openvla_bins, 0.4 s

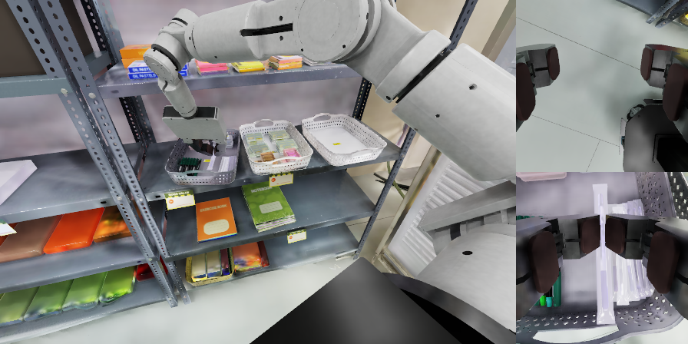R -168 -76 861, 5 29 95, 100 6 -7, 15. L -605 439 446, -13 61 78, 83 -37 42, 102. Base. Head -33 38. Camera 545, -1 -79 -61

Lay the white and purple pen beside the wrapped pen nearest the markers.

130 136 141 128 129 127 37 128 128 128 128 128 128 255 128 128 128 128 128
